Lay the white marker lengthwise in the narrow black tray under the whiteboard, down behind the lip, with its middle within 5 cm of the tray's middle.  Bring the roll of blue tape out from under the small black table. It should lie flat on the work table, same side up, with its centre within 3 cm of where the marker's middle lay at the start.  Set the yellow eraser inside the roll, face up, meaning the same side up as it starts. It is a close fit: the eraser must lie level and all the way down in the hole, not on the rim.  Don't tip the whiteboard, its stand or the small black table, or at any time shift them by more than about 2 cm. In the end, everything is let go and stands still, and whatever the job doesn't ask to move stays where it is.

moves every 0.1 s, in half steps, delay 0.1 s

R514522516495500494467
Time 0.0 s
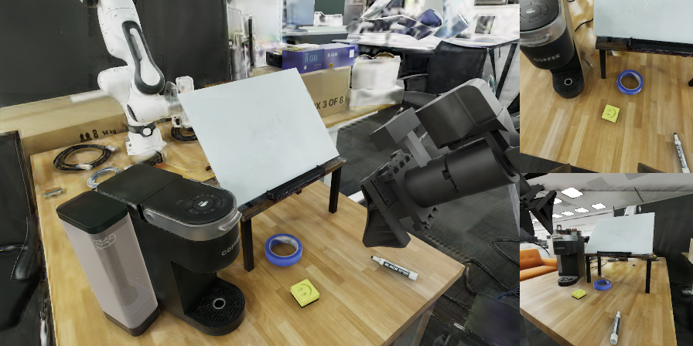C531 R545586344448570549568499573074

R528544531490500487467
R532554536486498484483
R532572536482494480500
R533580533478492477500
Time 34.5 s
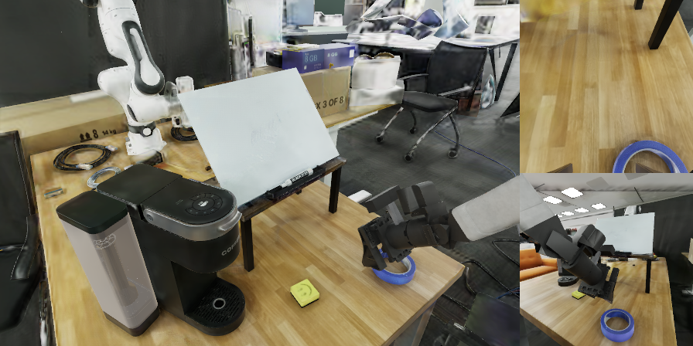C531 R563644383462573557582498557070

R424468479488516493500
R424468480488516493500
R424478479487516491500
R423492472484516490500
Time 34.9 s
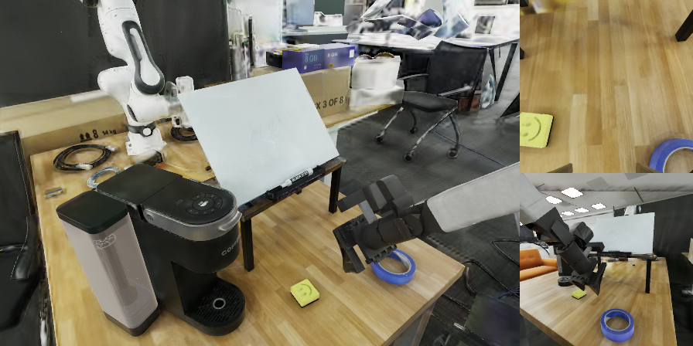C531 R550640378468580551584499554070

R423504468481514489500
R425512467482514491500
R428514474485514492500
R435512480489512494500
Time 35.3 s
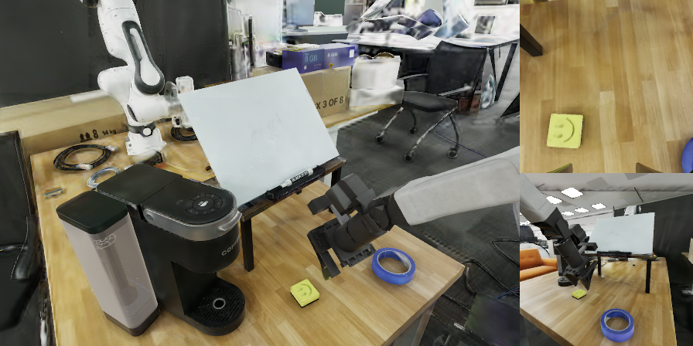C531 R540641372475586543586499552070

R445512482491512495500
R466508489496508495500
R472510491497508495500
R474514492497506495500
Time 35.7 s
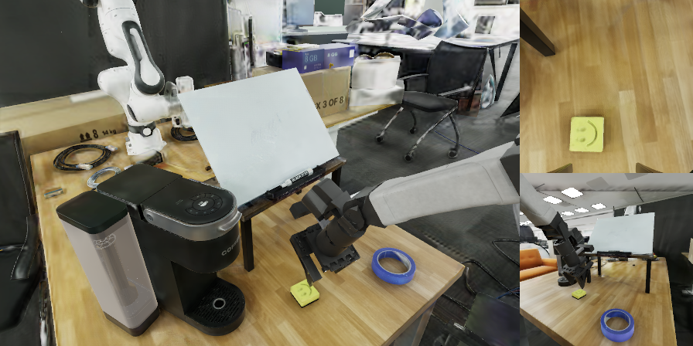C531 R532642369478589540588500548070

R472516491497504495500
R474516488496502495500
R477514489
R478512491
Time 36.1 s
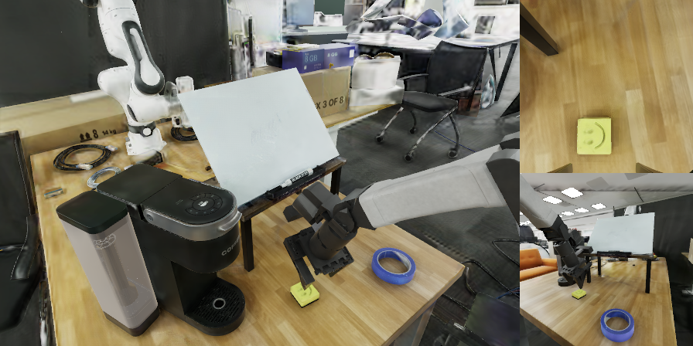C531 R529643368479590539588500547070

R478510491497502495500
R478512491497502495500
R481510493
R489508494
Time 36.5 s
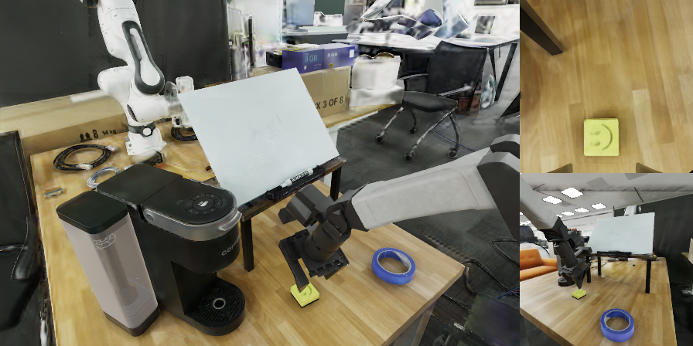C531 R526644367480591537589500546070

R491506495
R492506497
R494506496
R498504496
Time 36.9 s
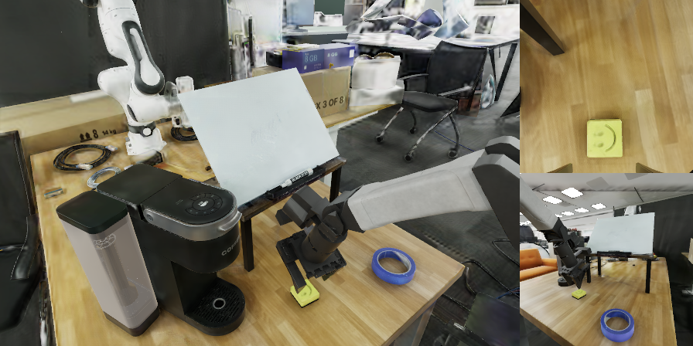C531 R525645367481591538589500546070

hold
hold
hold
R496520511
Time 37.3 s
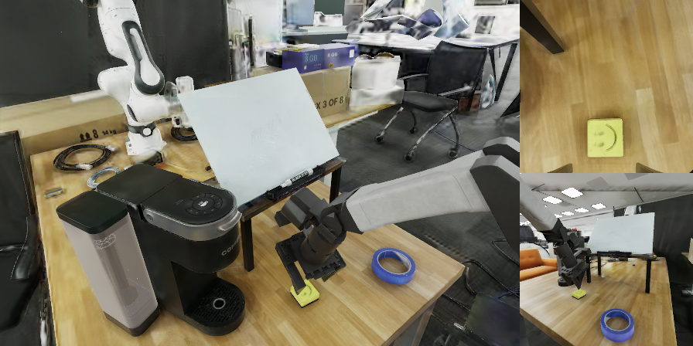C531 R525645366482591538589499546070

R493536519
R495544522
R498538523
R496524524
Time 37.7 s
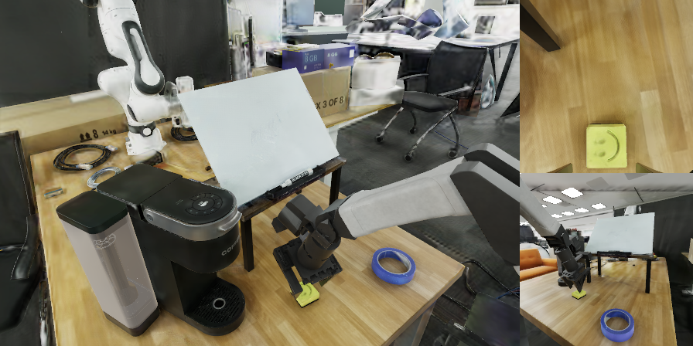C531 R524652367484592536589498546070

R494516525
R496512524
R500508520
R503510521
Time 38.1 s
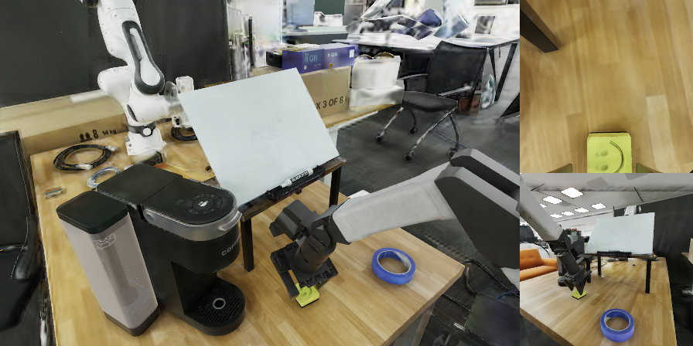C531 R523655369483591537589498546070

R504512522
R503514525
R504514522
R505508520
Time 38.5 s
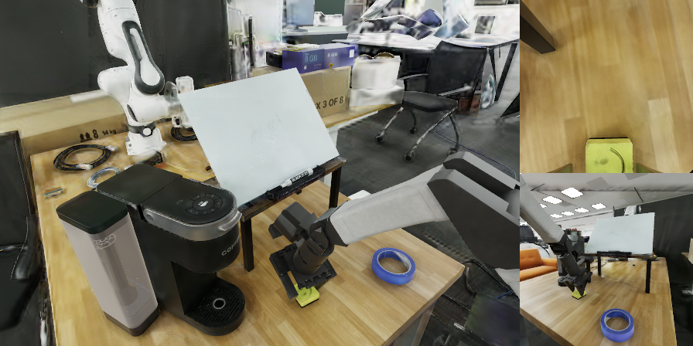C531 R522657370483591537589498546070

R504502518
R503498516
R503498516
R505498515
R505498515
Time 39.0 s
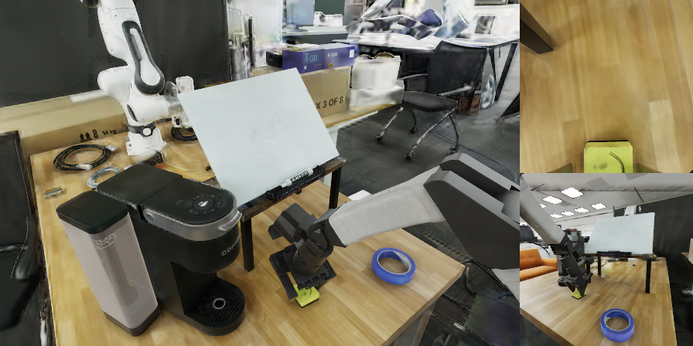C531 R522658371483591537589498546070

R505500511
R503500505
hold
R498500496
